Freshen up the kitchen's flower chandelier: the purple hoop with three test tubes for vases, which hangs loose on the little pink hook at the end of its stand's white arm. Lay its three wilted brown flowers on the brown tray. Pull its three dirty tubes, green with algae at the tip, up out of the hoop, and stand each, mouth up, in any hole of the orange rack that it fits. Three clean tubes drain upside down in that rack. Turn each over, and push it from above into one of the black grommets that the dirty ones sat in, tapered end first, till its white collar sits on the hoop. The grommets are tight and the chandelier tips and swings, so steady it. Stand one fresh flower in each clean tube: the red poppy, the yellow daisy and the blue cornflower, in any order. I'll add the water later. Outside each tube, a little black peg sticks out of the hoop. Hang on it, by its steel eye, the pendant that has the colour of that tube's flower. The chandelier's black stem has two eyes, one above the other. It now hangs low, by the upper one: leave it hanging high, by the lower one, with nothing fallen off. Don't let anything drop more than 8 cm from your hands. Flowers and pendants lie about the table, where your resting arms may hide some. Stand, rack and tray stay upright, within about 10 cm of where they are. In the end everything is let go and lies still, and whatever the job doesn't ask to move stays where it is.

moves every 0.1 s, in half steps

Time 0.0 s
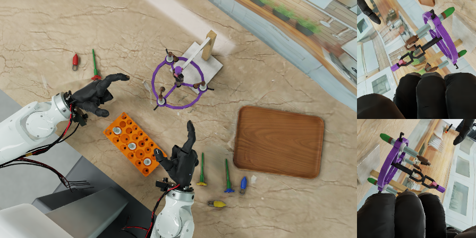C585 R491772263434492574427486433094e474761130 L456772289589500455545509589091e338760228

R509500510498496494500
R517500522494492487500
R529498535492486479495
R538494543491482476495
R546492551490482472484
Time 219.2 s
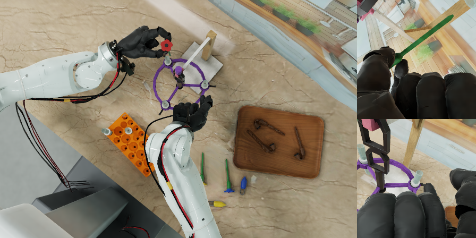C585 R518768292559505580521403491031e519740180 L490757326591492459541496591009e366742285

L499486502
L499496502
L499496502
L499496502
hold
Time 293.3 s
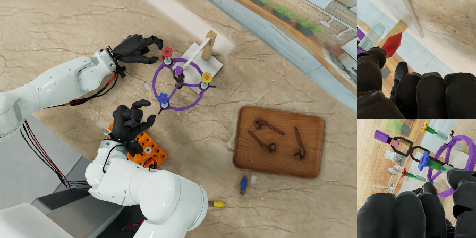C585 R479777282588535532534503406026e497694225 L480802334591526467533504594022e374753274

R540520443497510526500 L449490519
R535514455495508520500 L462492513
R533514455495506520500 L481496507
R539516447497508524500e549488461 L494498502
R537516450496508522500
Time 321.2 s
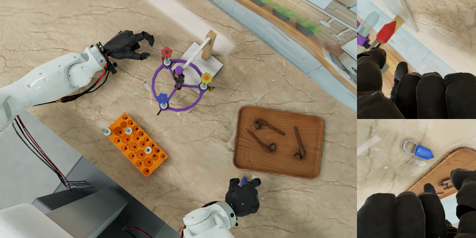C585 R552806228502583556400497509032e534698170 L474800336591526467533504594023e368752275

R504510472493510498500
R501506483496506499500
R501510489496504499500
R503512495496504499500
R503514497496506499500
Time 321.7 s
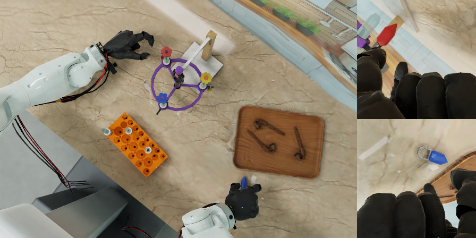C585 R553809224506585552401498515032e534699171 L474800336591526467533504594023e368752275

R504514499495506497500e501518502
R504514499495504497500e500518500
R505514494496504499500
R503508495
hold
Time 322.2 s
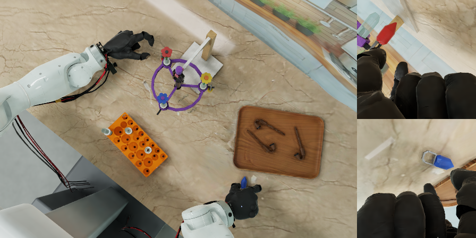C585 R553811224509587549402500518032e534702171 L474800336591526467533504594023e368752275

hold
hold
hold
hold
hold
hold
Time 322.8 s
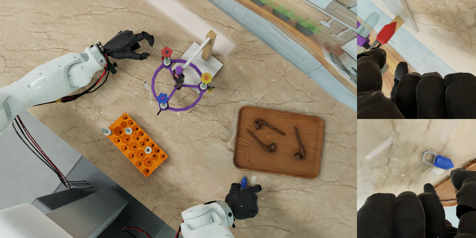C585 R554811224509587549402500518032e534702171 L474800336591526467533504594023e368752275

hold
hold
hold
hold
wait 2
R502514508
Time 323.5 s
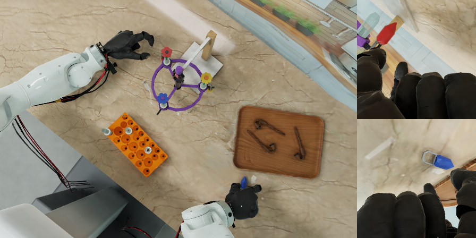C585 R554812224509587549402500518032e534703172 L474800336591526467533504594023e368752275

R502526514
R500528515
R498520509
R500516508
R500514508
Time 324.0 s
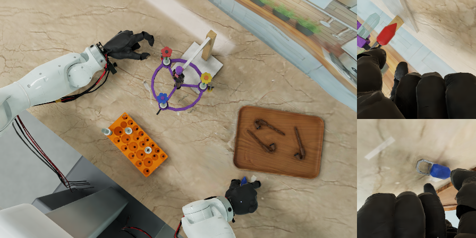C585 R554817227509587549402500518032e533707176 L474800336591526467533504594023e368752275

R500514508
R500514506
R500514506
R500514506
R499508504
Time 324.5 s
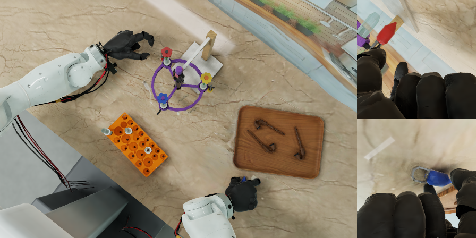C585 R555820228509587549402500518032e532709178 L474800336591526467533504594023e368752275

hold
hold
hold
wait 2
R500500500502500499467
R500500500502500499467
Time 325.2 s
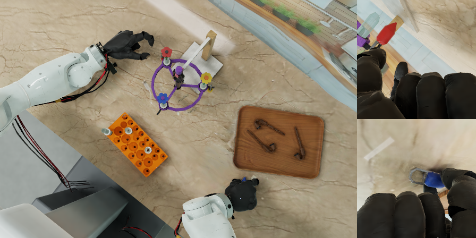C585 R554820228509586549402500518016e532709178 L474800336591526467533504594023e368752275

R500500500500500500487
R500500500500500500487
R502500499500500500487
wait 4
R498480499498498501490
R493458498
R471444508493498510490
R451440518487498520490
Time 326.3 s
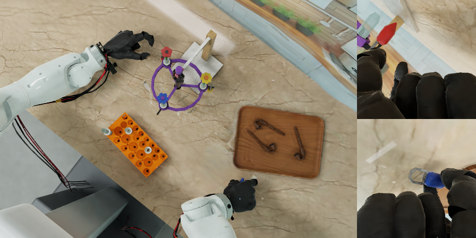C585 R550813228503589545402495518016e533702176 L474800336591526467533504594023e368752275

R443442527488498524490
R444450529489498526490
R455462525493498519490
R455462525493496519490
R443464521487494527490
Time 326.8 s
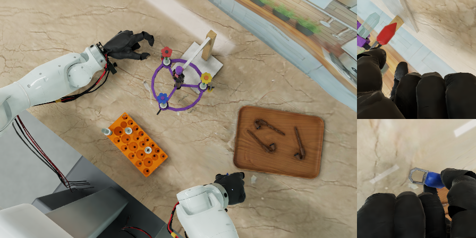C585 R536804233482592534405475518016e533690175 L474800336591526467533504594023e368752275

R461468522493496519490
R461464522493494519490
R444462516485490527490e483442521
R447450526487484527490e479430527
R456448521488480522490
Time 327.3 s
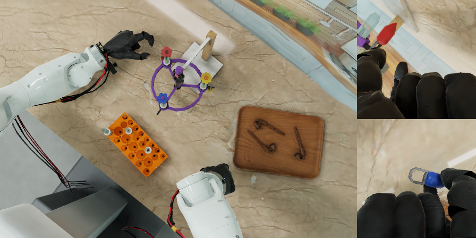C585 R522795237457588520412454513016e530678178 L474800336591526467533504594023e368752275

R466450512488478522490
R472450510488476522490e471438517
R483450507490474517490e468436520
R493450504491470513490
R498454499491468513490
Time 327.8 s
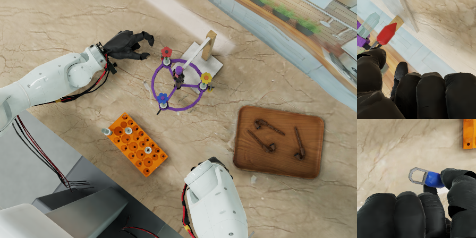C585 R515783238438579498421438498016e524665180 L474800336591526467533504594023e368752275

R502454499495468512490
R507456496495468512490
R509456495496468509490
R511458495496468509490
R509460495496466509490
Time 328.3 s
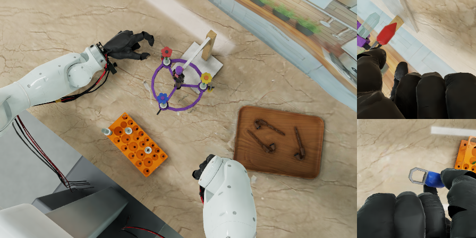C585 R515772236434570473433429477016e520658179 L474800336591526467533504594023e368752275

R513462494498466509490
R513462494500466508490
R515462494500468508490
R515464494500468506490
R517466493500466506490
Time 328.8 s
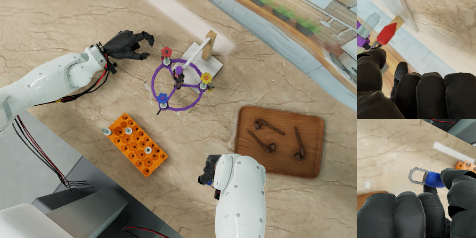C585 R517763234441564452450423459016e519656178 L474800336591526467533504594023e368752275

R513466494500466508490
R513466496502466508490
R513468496502464506490
R514470498502464506490
R512470499502466506490
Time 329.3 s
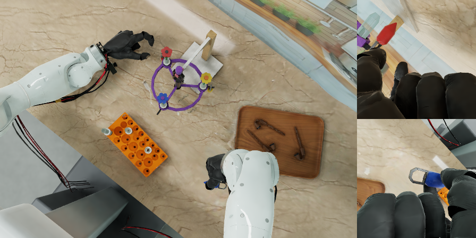C585 R521755232456561434472421446016e519656177 L474800336591526467533504594023e368752275

R510474497502466506490
R510476497502464506490
R508478500504464505490
R506480500504464505490
R502484501505464503490
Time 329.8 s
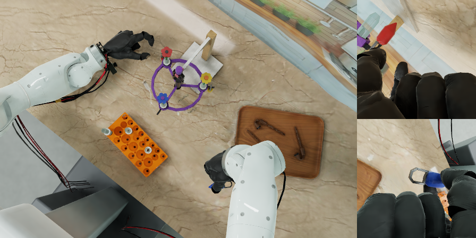C585 R523749231478561424495421439016e519656177 L474800336591526467533504594023e368752275

R501488504504464501490
R494492508506466500490
R491498511508466500490
R480508516512466497490e516518489
R471516521512466492490e518522489
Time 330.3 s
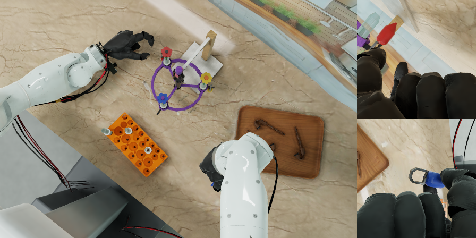C585 R523748233505566425512425435016e520658176 L474800336591526467533504594023e368752275

R455530530516470491490
R448542536519476486490
R462530519510486493490
R461530517510490493490
R461540530516492485490
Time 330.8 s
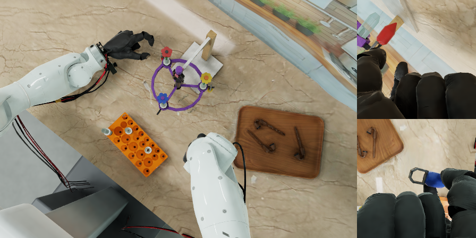C585 R515757241524574437513433426016e522661178 L474800336591526467533504594023e368752275

R450542527515490487490
R451544527515492487490
R450548529516496485490
R448548528515496485490
R448550528515494487490
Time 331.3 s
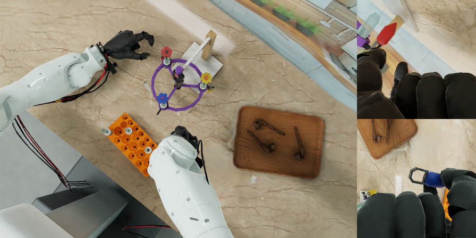C585 R504767250537578451506445417016e520663188 L474800336591526467533504594023e368752275

R451552531516496485490
R450552527515498485490
R450552527515498485490
R450552529515498485490
R448554530515500485490
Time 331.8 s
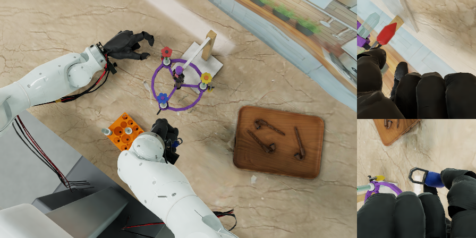C585 R494780259549579463499458409016e513669205 L474800336591526467533504594023e368752275

R451554533516500485490
R453554532516500483490
R453554532516500483490
R456556534515500485490
R461552532513502486490
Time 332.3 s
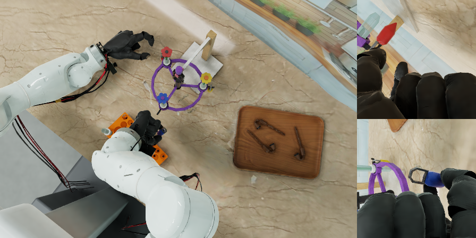C585 R483792269560576474491474404016e499681222 L474800336591526467533504594023e368752275

R469544528511502486490
R473536522509500489490
R484520511505498494490
R493514510503498497490
R496514516503500495490
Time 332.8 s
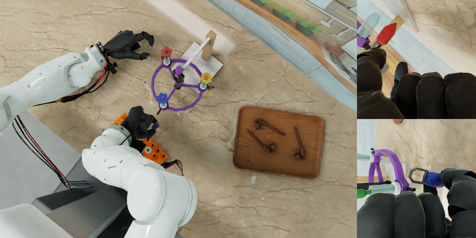C585 R479798274565573479489481402016e490689228 L474800336591526467533504594023e368752275

R494516516503500495490
R493514512503500495490e497530505
R495512512e504530501
R492514507502500499490
R495510510
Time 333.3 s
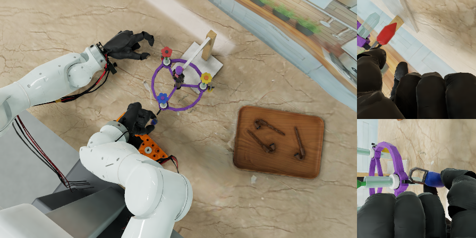C585 R478801277568571480489484402016e488694230 L474800336591526467533504594023e368752275

R495512510503500497490
R498508507
R498504501e512518497
Re515514496
R499504496
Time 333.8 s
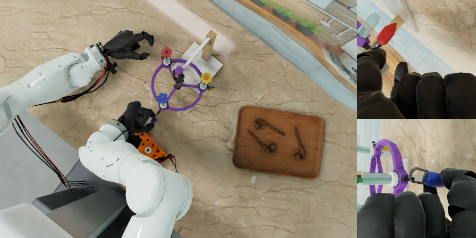C585 R478802278569570481488485402016e489697230 L474800336591526467533504594023e368752275

hold
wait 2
R499502502
R500502506498502501490
R500502508
R499502511
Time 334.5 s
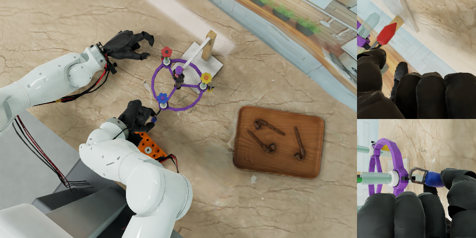C585 R478802279568570480487484402016e489698230 L474800336591526467533504594023e368752275

R501502510500502500490e511518495
R503502512e515520494
R507504508
R507502510
R505500509
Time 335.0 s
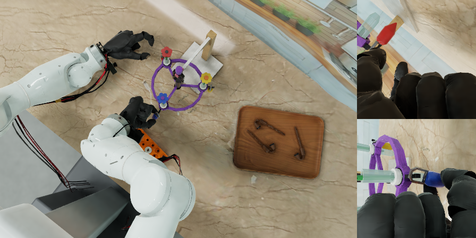C585 R479802282568570479486484402016e491701229 L474800336591526467533504594023e368752275

R505500509
R507500510
R506500507e511510495
Re511510495
hold
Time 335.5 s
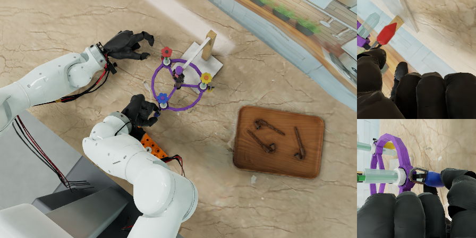C585 R480802284568570479486484402016e492702228 L474800336591526467533504594023e368752275

hold
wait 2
R501506502
R501512502
R500508500498498501514
R499504498498498499513
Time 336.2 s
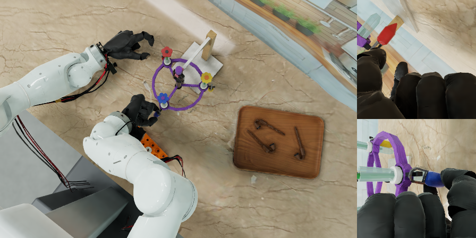C585 R480804284568570479487484402019e492703228 L474800336591526467533504594023e368752275

R500500500500500500510
hold
hold
hold
R483484505 L506482492504502505500
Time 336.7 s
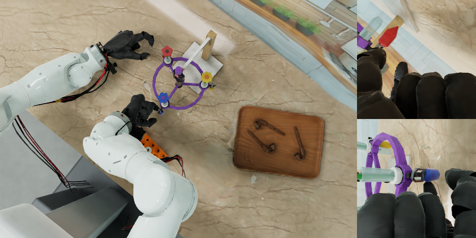C585 R480803284568570479486484402023e492703228 L474800336591527467533504594023e367751276

R467466509 L511464486505504511500
R466448506507490504500 L513434480511508518500
R479440493515482508500 L512416478515512523500
R505448480515480508500 L513410480516512520500
R521458473515480508500 L512416484515510516500
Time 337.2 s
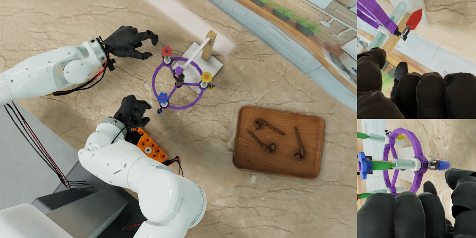C585 R475791283565576494499493400023e497693225 L477783332582546465539501592023e357743281

R527468471512484507500e561470459 L510430485511508516500
R530470468513484509500e563474452 L515432481511510518508
R531470464515482510500 L520430475514510519508
R532474468512486507500 L519438480513508515500e500480513
R530474468510486507500 L524442474511510516505e508484512
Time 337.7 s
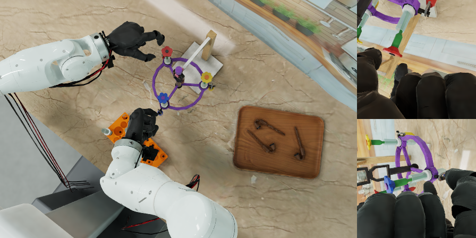C585 R481784276558580514515507401023e512686213 L481769326570562464546500589031e354736285

R530468468515482508500e564484427 L528442469511510518505
R532474468512486507500e562494426 L531442470512510511500
R532480466509488508500 L528444469510510512500
R530474468513484509500 L528442467509508518500
R533474470512488507500 L530436468511508516500
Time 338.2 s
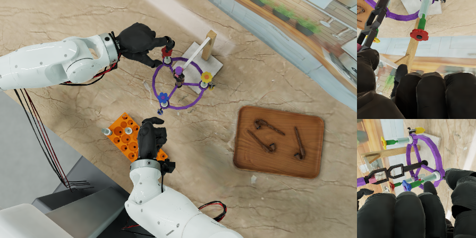C585 R488776269549581534529521407023e524683196 L487756319556575465552500585034e359730290

R531476470510490507500e542502409 L529440471512510511500
R524478476510488507500e538508408 L522450477509508510500
R524484476508494506500 L519456480509506508500
R518486482506494505500 L516464483507506508500
R513488486505494503500 L513472486504504507500
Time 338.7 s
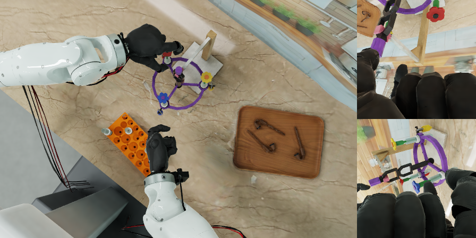C585 R492771265541580544536530412023e531683178 L492746314547582467557500582034e365725294

R510494491e510508464 L508480493
R508494491502496501500e510510462 L510492491503502503500
R506492492504494505500 L511498488504504505500
R510490491503496503500 L513498488504504505500
R512490490505496503500 L512498490504502505500
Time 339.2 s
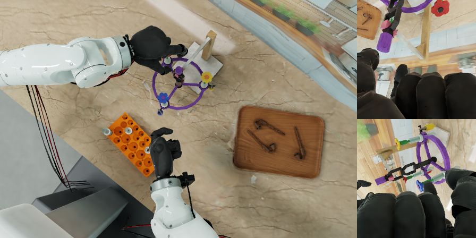C585 R494769263537579549539534415023e533684170 L494744312543585469559500581034e368723295

R507490490505494503500 L511498488504502505500
R509494489502496501500 L511498488503502503500
R507496496 L507498494
hold
hold
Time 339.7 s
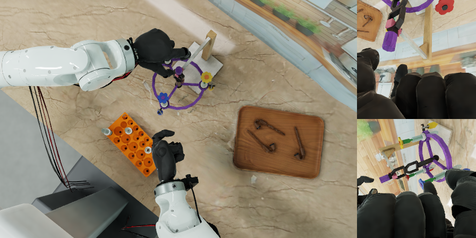C585 R495768262535578551541537417023e533683166 L496744310541586470560500580034e371723295

hold
L504516499
L507526496
L506530492
L504520493
L505516494
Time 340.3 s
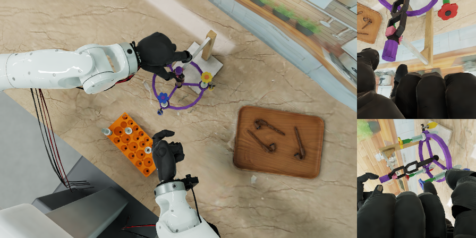C585 R495768262535578551541536417023e533683166 L497749309541586470560500580034e371724295

L505516494
L505516494
L505516494
L507514496
L505512496
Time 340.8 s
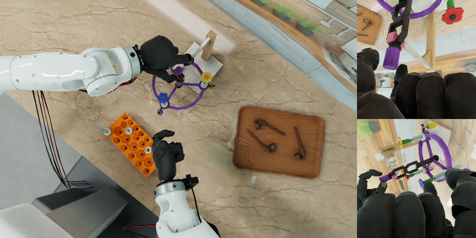C585 R495768262535579551541536417023e533683166 L498752308541586470560500580034e372726294

L503506497
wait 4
L500502500
L500504500
L500504500500502500465
L502502499500502500465
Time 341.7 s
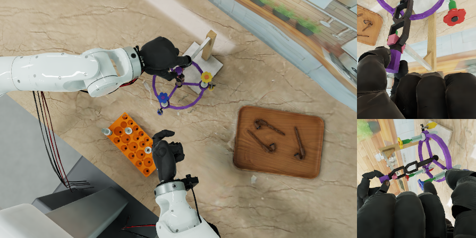C585 R495768262535579551541536417023e533683166 L498753308541586470560500580015e373726294

L500500500500500500487
L500500500500500500487
L500500500500500500487
hold
hold
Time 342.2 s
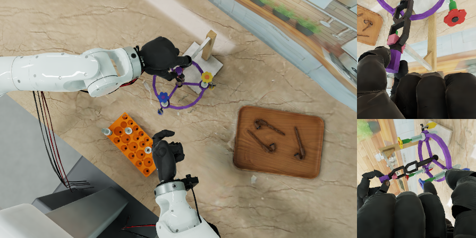C585 R495768262535579551541536417024e533683166 L499753308541586470560500580015e373726294

hold
hold
hold
L498494501
L498488501
